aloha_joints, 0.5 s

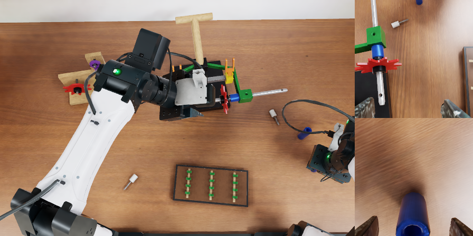R joints -26 79 40 -43 0 0, 210 -348 43, 13 -6 -99, -44 -90 0, 50. L joints -23 95 93 -62 38 63, 307 3 262, 7 -71 -70, -99 5 -15, 48. Camera 25 41 881, 37 2 -93, 0 -100 -2
[-0.398, 1.652, 1.628, -1.088, 0.670, 1.107, 0.52, -0.461, 1.385, 0.707, -0.758, -0.004, 0.004, 0.55]

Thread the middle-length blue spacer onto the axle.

[-0.398, 1.648, 1.600, -1.079, 0.735, 1.127, 0.52, -0.461, 1.385, 0.707, -0.758, -0.004, 0.004, 0.55]
